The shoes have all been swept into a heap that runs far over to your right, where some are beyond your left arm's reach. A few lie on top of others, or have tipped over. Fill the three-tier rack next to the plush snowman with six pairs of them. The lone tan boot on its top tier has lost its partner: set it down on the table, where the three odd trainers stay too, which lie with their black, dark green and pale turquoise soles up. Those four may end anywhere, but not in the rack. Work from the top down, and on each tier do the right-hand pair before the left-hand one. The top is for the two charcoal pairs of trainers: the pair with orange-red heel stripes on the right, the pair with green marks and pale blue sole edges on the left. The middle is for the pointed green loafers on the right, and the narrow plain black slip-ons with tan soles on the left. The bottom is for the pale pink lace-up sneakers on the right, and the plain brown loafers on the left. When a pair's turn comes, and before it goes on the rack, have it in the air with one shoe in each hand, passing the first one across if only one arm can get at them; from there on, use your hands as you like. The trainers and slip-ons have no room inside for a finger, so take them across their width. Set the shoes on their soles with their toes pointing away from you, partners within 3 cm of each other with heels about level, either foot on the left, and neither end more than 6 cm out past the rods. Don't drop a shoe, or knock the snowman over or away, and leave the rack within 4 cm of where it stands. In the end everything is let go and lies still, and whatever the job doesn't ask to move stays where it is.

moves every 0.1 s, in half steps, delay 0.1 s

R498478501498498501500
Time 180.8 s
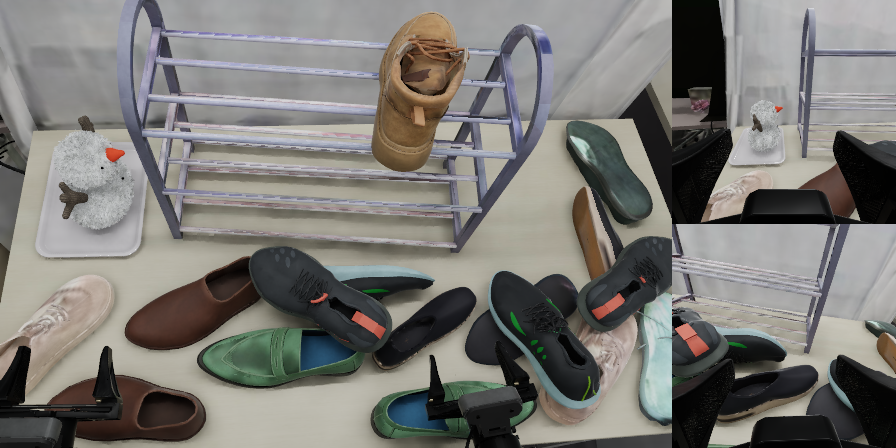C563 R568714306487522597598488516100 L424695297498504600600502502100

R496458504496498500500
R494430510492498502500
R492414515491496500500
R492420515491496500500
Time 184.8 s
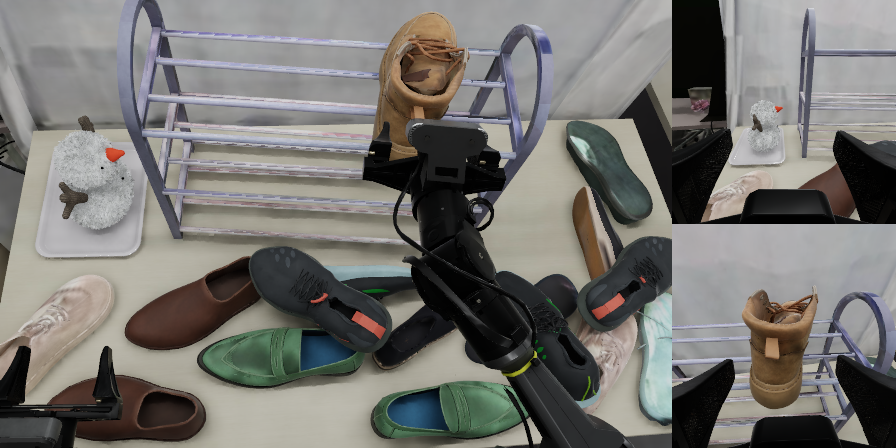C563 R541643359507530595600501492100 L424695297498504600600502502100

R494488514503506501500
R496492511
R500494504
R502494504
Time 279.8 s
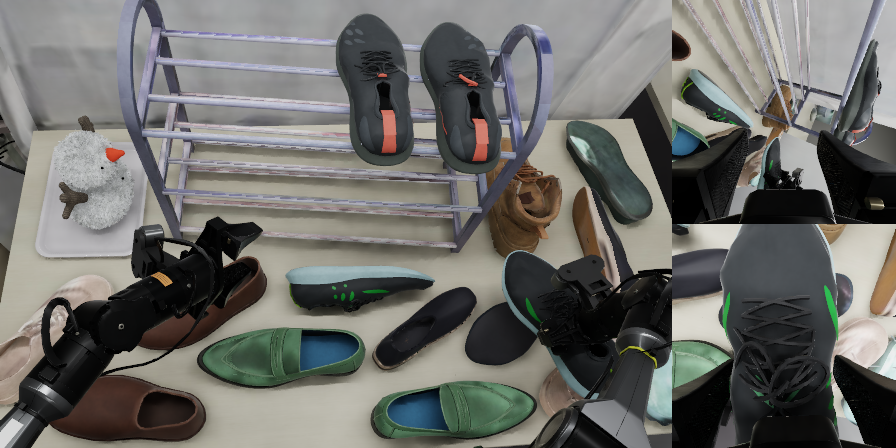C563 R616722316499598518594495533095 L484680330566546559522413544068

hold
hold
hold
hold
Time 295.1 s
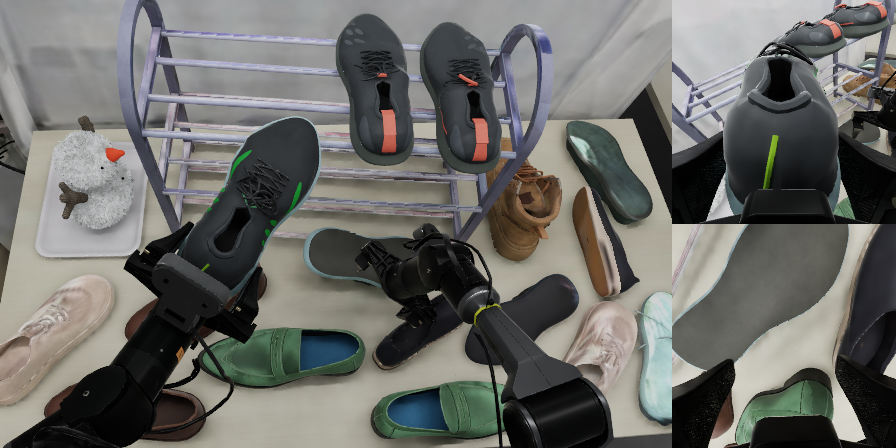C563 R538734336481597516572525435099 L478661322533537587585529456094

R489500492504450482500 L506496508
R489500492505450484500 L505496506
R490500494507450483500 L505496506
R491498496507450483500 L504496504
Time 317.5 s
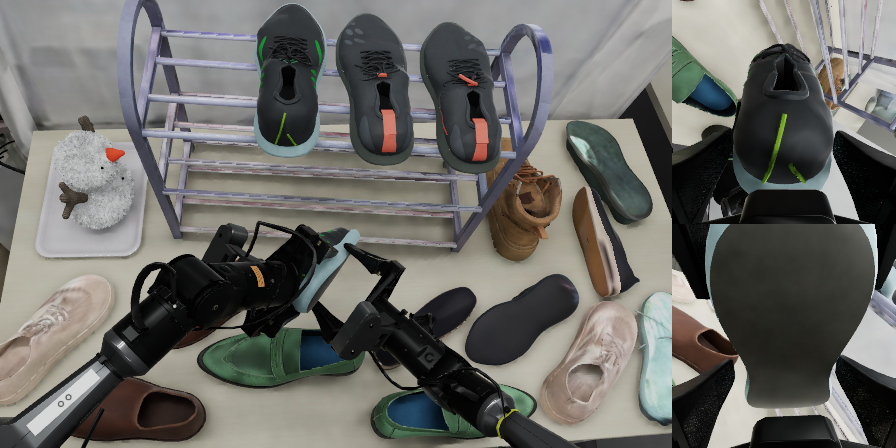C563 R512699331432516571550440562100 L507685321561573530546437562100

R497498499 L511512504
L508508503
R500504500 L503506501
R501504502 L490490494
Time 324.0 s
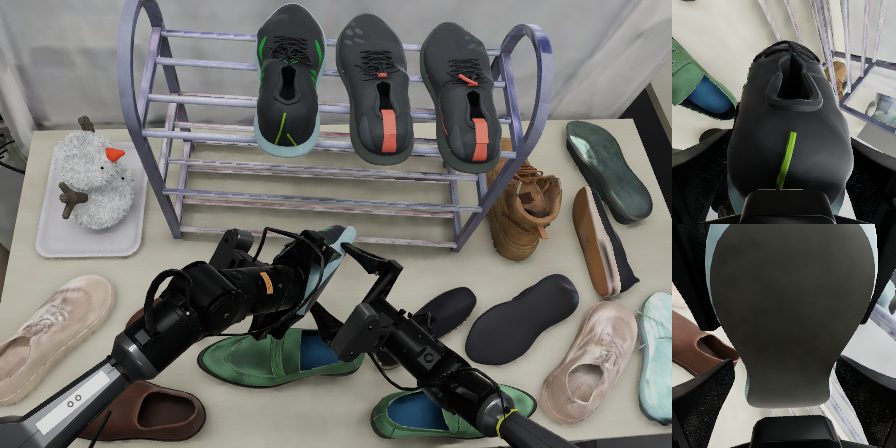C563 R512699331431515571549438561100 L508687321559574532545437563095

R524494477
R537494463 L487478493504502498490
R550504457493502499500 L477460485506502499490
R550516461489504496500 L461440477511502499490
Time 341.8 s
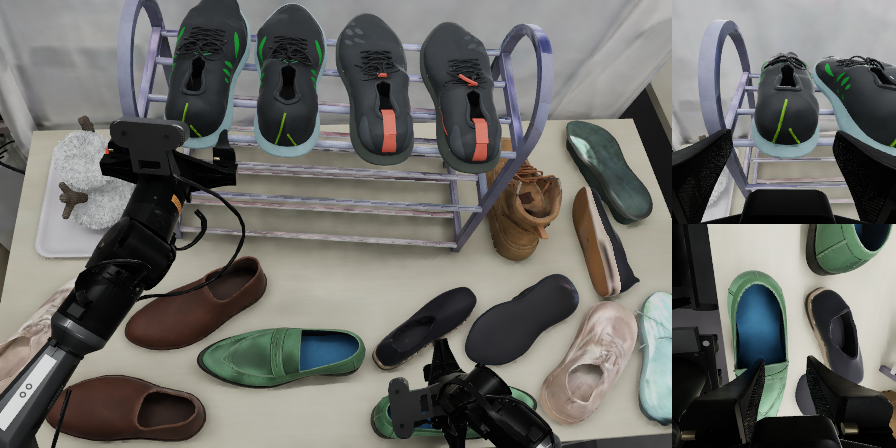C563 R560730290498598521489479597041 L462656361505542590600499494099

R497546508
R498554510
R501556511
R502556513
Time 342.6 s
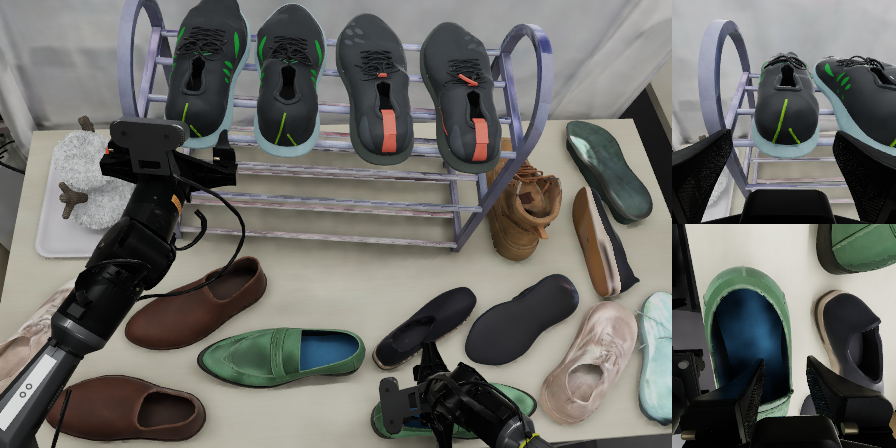C563 R559745293498598519489481598041 L462656361505542590600499494099

R503528505
R504516503
R504508500502500499460
R505506497502500499460
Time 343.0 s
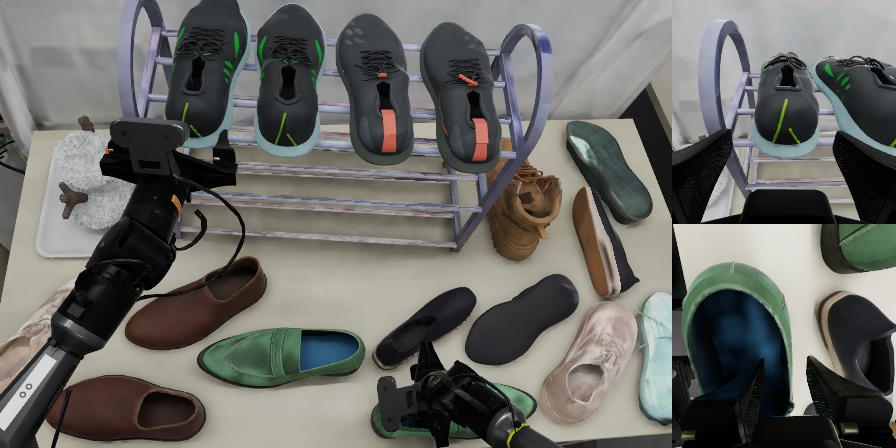C563 R559748294498598519489481598026 L462656361505542590600499494099

R505506497502500499475
R505506497499498498493
R504506496500500500494
R504506496500500500494
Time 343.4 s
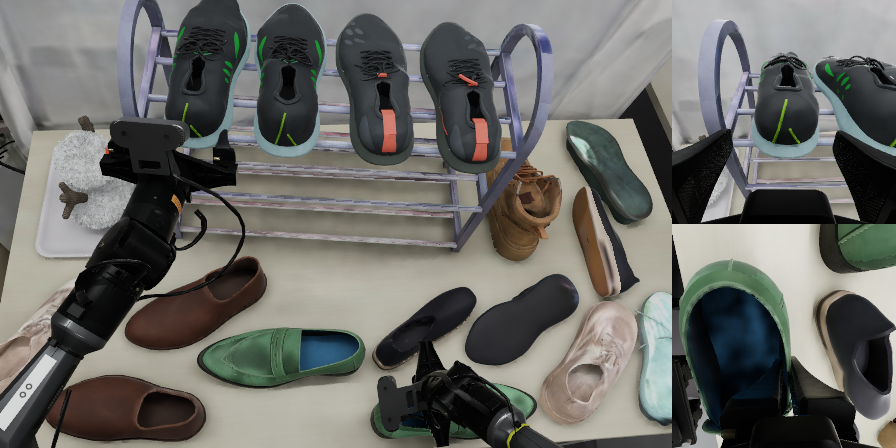C563 R559748294498598519488480597006 L462656361505542590600499494099

R504506496
R503490496
R503474496
R504452496
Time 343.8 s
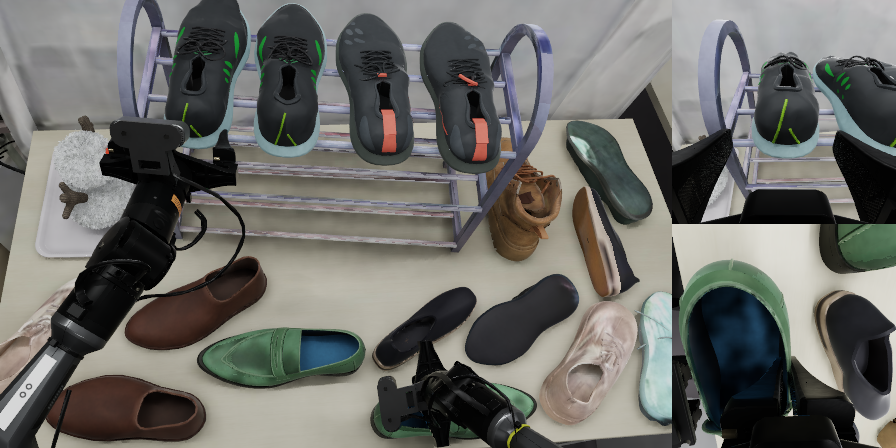C563 R559748294498598520488480597006 L462656361505542590600499494099

R502432499
R497444504
R496444504
R496446506
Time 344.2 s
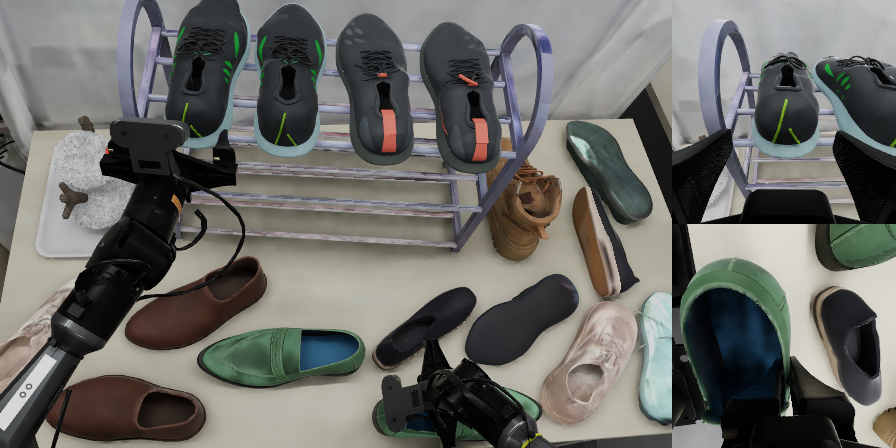C563 R560741293499598518489482598006 L462656361505542590600499494099

R496444506
R496452504
R496456504
R496460504
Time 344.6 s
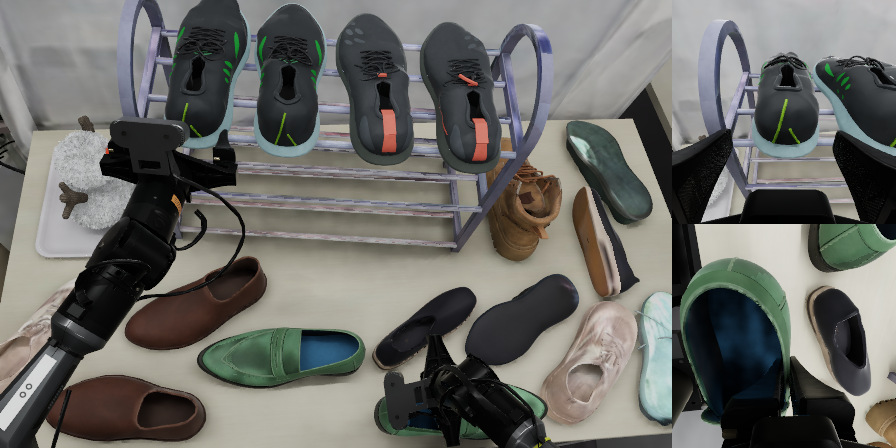C563 R560735293499598518489482598006 L462656361505542590600499494099

R496462504
R496464504
R496464504
R494464505
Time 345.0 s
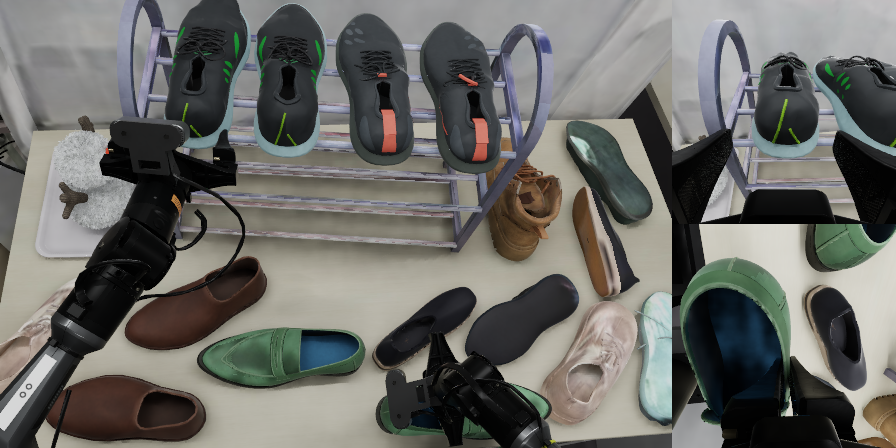C563 R560732293499598518489482598006 L462656361505542590600499494099

R494466505
R494472505
R496476504
R496480504
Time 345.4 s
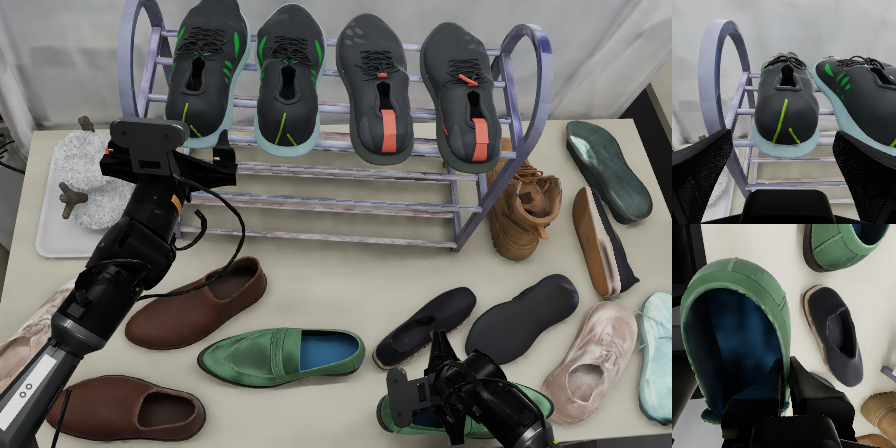C563 R560730293499598518489482598006 L462656361505542590600499494099

R494480505
R494480505
R494480505
R496486504
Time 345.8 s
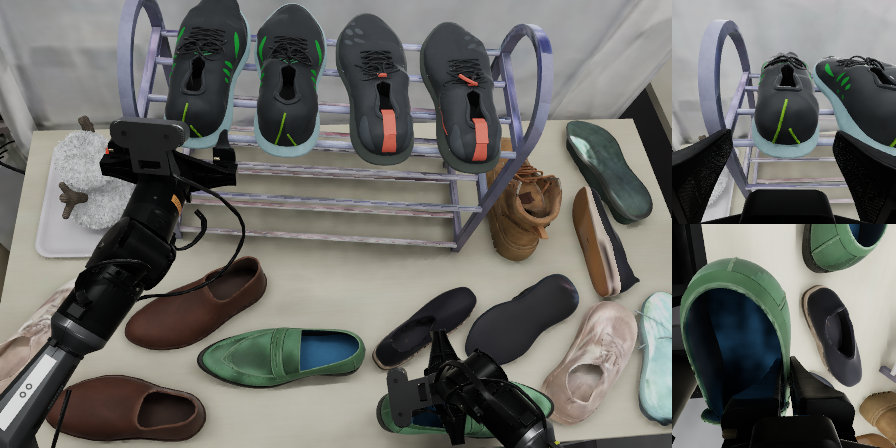C563 R560729293498598519489481598006 L462656361505542590600499494099

R496492502
hold
hold
hold
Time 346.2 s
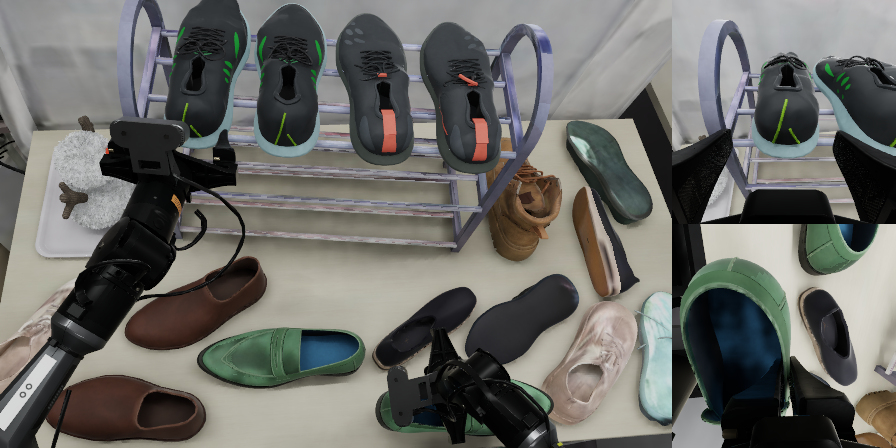C563 R560728294498598519489481597006 L462656361505542590600499494099

hold
R488494506504502507495 L501506497496500493500
R474490511506504512495 L502512495494498488500
R454480519510508524495 L503520492489496479500
R439474526513510534495 L502524490487494475500
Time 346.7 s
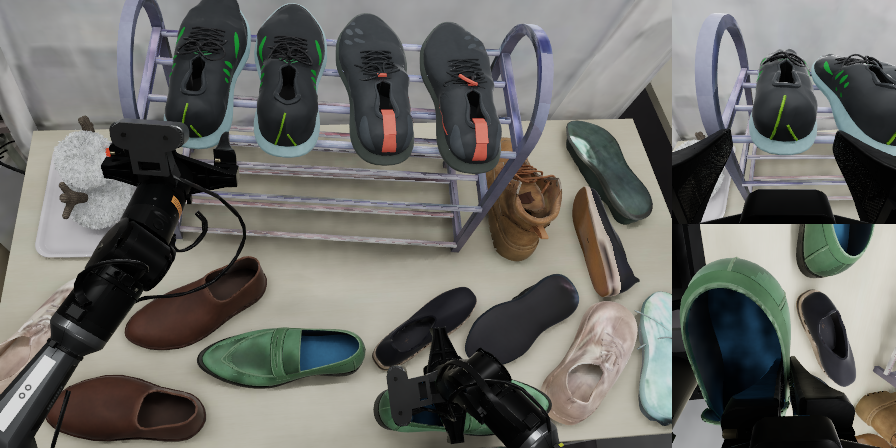C563 R557727294495598520491479597006 L463658360507544589600494494099

R426462531516512541495 L500528487485492470500
R421454534518514545495 L499530485482492469500
R444466526514512533495 L497520490486494478500
R442462527513512534495 L497522490486492478500
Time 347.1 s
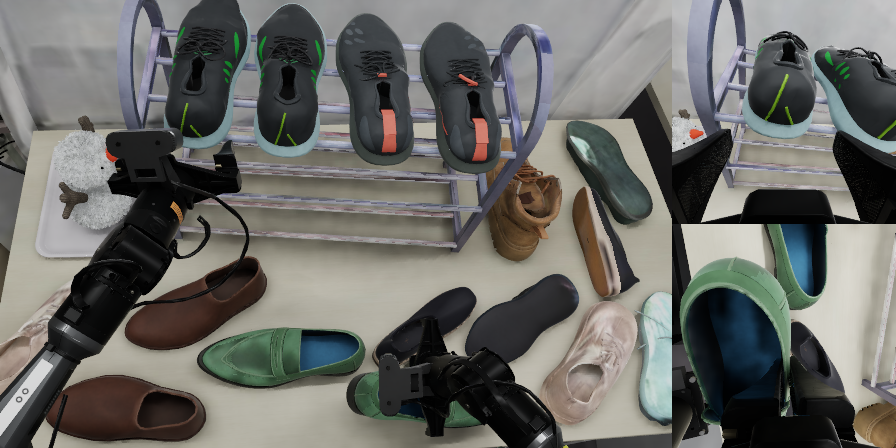C563 R546722298477593528502471596006 L464662357512550586598479498099

R436454528514512540495 L499524489486490471500
R427438533515516548495 L500530487481490467500
R423428534517518552495 L501534484480488465500
R445444528513514538495 L499524489486492476500
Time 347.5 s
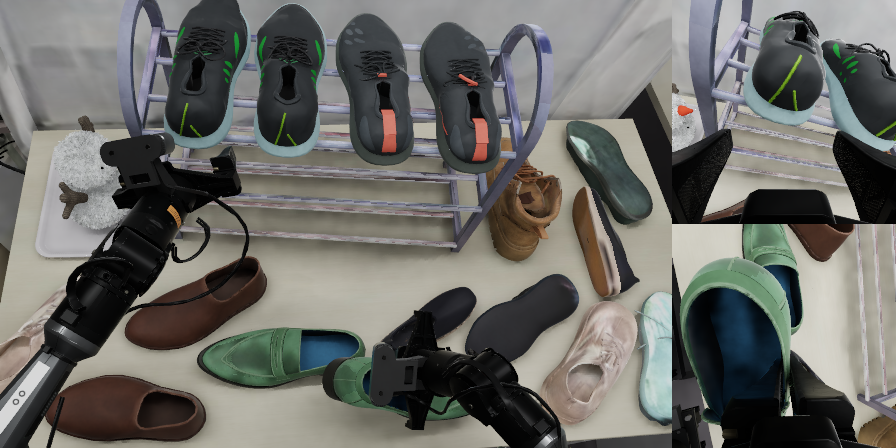C563 R537716301462586535514468594006 L465666355517555582593464505099

R447442529513514538495 L499522489486490476500
R446434530512514541495 L499524489484490472500
R440420533512518550495 L502530486481488467500
R437408534514520554495 L503532483478486466500
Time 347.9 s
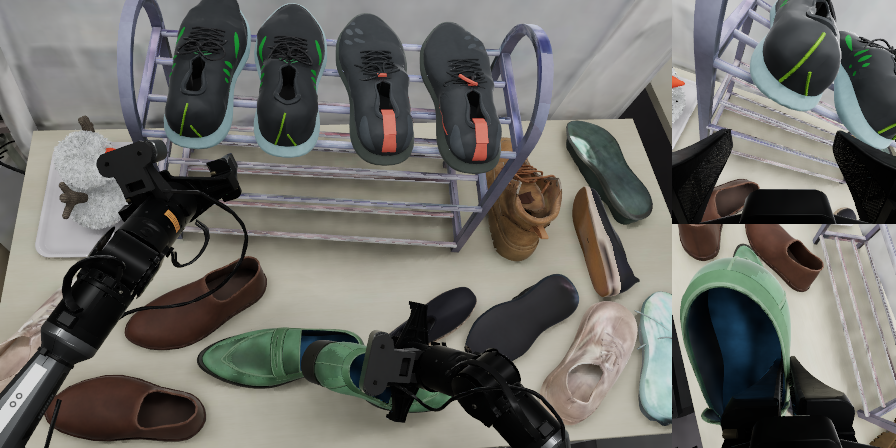C563 R529709304450577540525469592006 L466670353521559578587452513099

R441406534513522556495 L506532481477486464500
R447404536511522557495 L506532481477486464500
R453406535510522555495 L506532481477486463500
R457408535507522555495 L508532480474484462500
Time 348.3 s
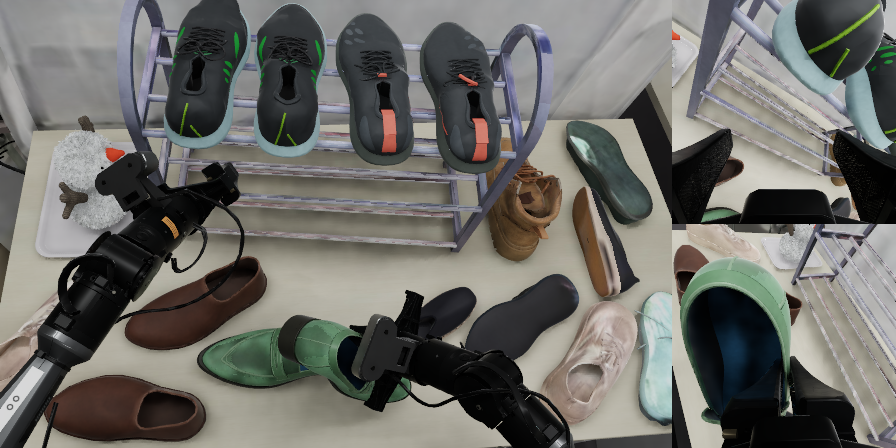C563 R520698308437562547540474588006 L468675349528564572575439525099

R465412538507524553495 L510530479474484462500
R469416540505526554495 L511530477473482460500
R476424546504528552495 L511528477473482460500
R481430552503530550495 L511528477471482461500
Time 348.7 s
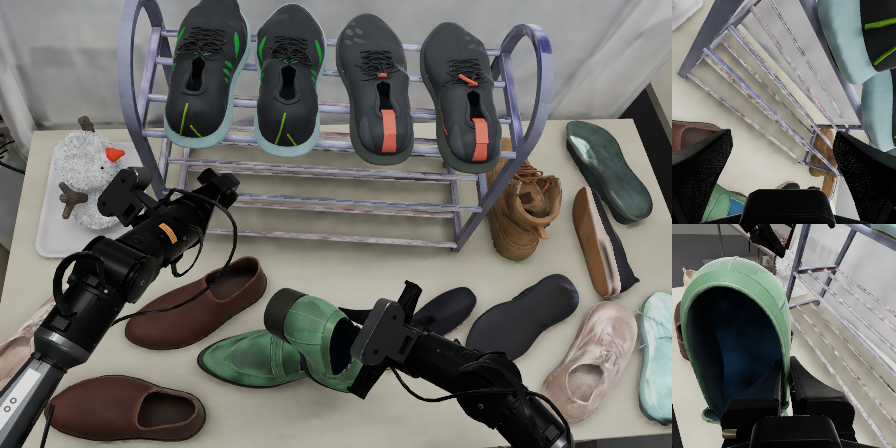C563 R515688312430546554554484583006 L470680345536567565557429541099

R490444564506534546495 L512524478471482461500
R496456572506536544495 L512524478471482461500
R504468579509538540495 L512522478471480461500
R508476583511540535495 L513520478471480461500
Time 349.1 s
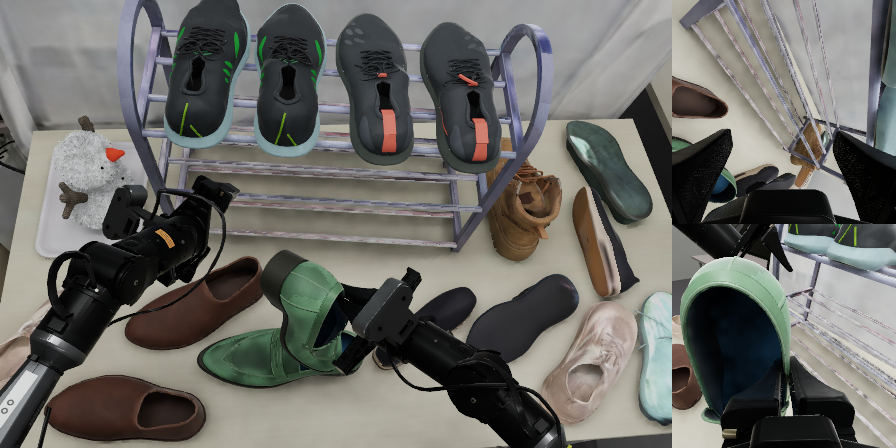C563 R512683321432532565568494574006 L473684341544568559537427557099

R510480582513542534495 L513518478472480463500
R508480579514542536495 L513516478472480463500
R500480572515544537495 L512514480470480463500
R493478566515544542495 L512512480470480463500
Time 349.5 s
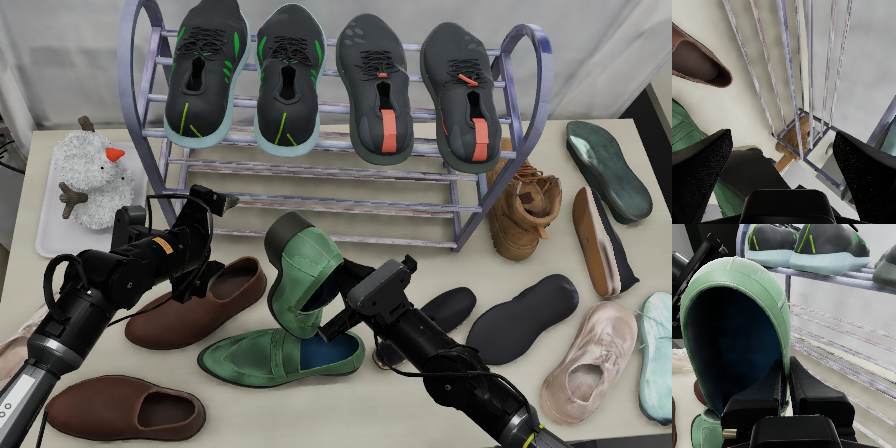C563 R511684332441521578580501560006 L475686337552566554515431571099

R499476547514534531495 L507508487480486474500
R498476537514534533495 L507506487480486474500
R494478528516534532495 L507506487479486472500
R496478522514530529495 L506504490481488476500
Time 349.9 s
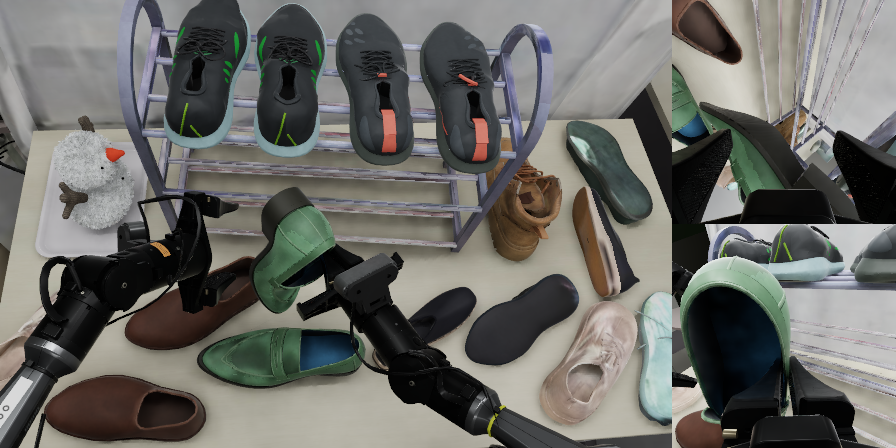C563 R507685338452511587588511547006 L477687335558564551499439579099

R501476515516528528495 L508504489479488477500
R500472509518526527495 L508504489479488477500
R501468506520526526495 L506504490479488477500
R505464506517520520495 L507504487477486473500
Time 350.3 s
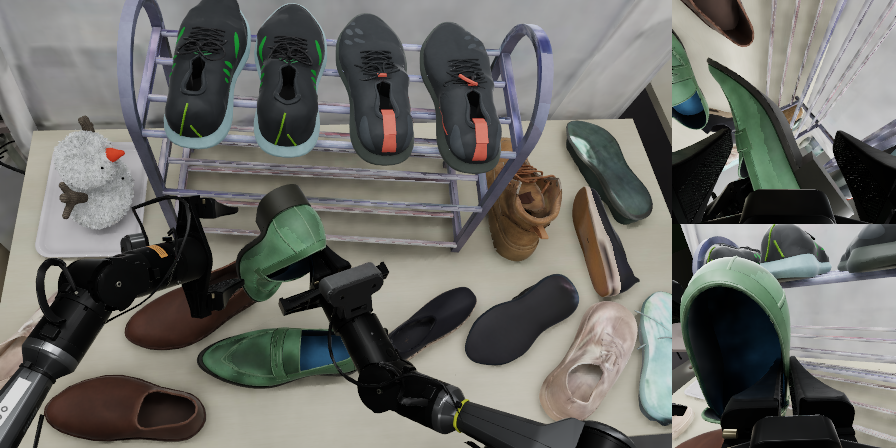C563 R505687339461505592591516537006 L479688333562562548486448584099

R513462507514514515495 L509502487477484472500
R514462506513510513495 L506502490479486477500
R512462505513508512495 L507500492479486477500
R512464505511508512495 L507500492479486477500
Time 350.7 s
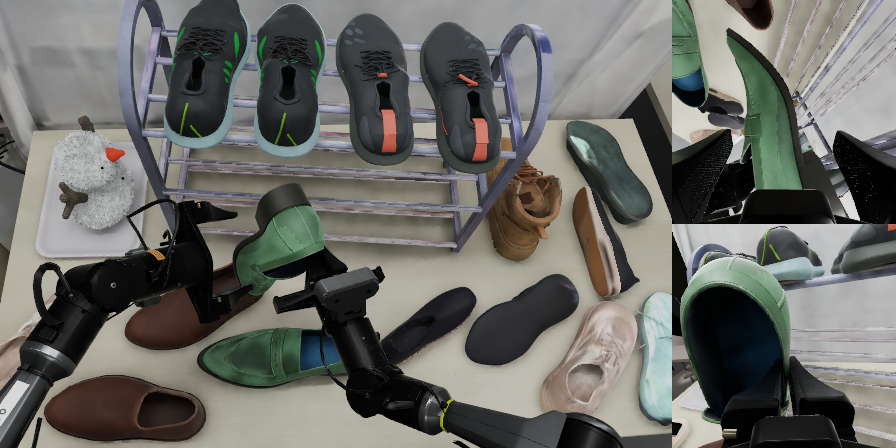C563 R505687340464503593592517535006 L481688331567558547474459588099

R511464504511508512495 L504500494485490483500
R511470504509506509495 L500502496490494489500
R508478503507504505495 L499502498496498496500
R505488502
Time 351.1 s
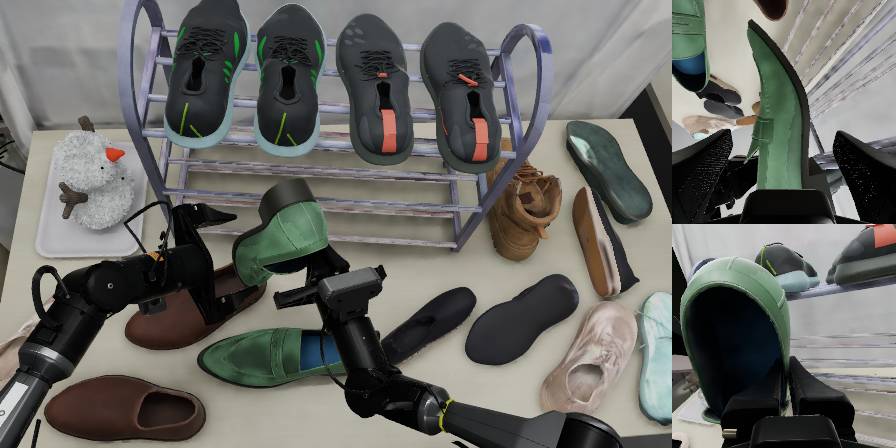C563 R506683340467498594592520533006 L481687331569556546468466588099

R503494501
R500496500
R500496500
hold
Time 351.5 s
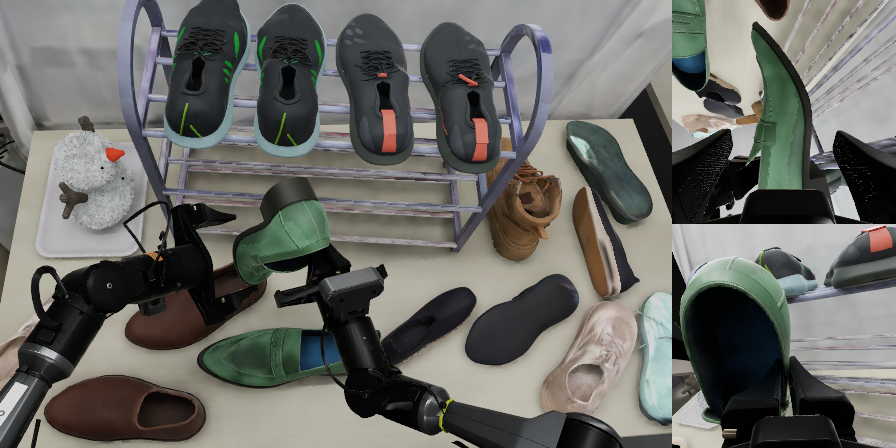C563 R506683341467497594592520533006 L481687331569556546467467589099

hold
hold
hold
L504510507499500498500
L508520512498502496500
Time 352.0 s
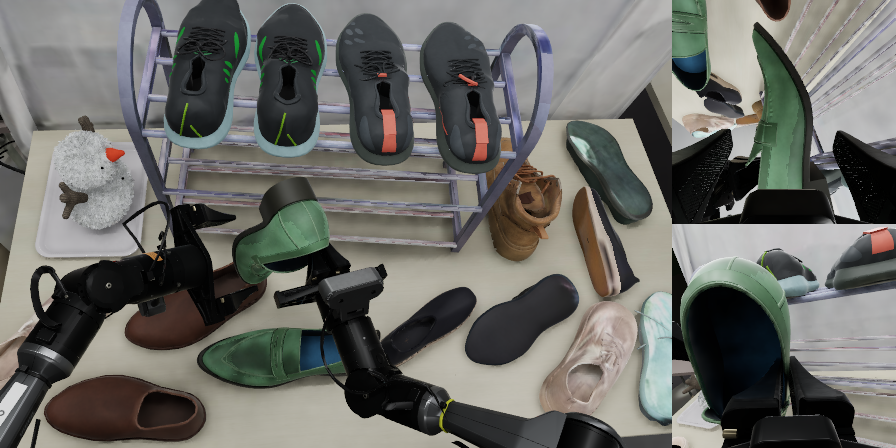C563 R506682340467497594592520533006 L481687330569556546467467589099

L514530520
L520538526498502496500
L524538530
L528536528
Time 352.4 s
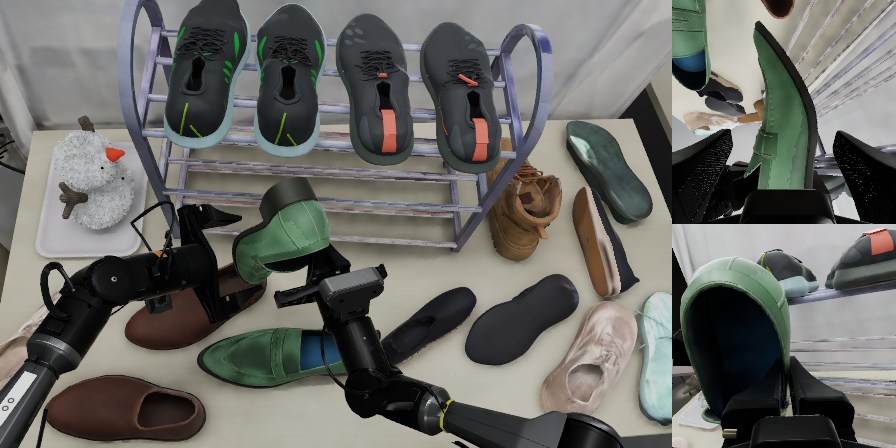C563 R506682340467497594592520533006 L484692333571554544468470590099

L522526522
L521522519
L521520519
L521520519
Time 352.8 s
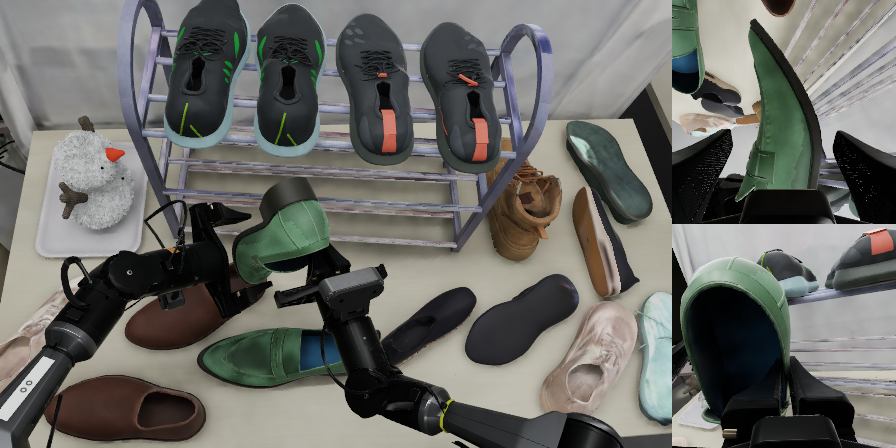C563 R506682340467497594592520533006 L487696335571555544467470590099

L518516518
L515512517
L515508517
L518508518
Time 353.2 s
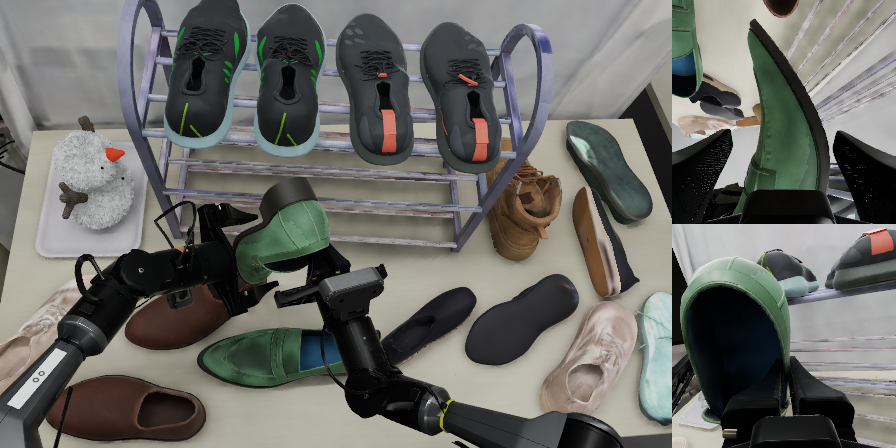C563 R506682340467497594592520533006 L489699337571555544467471590099

L518506518
L513504516
L509500513
L507498510504498500460
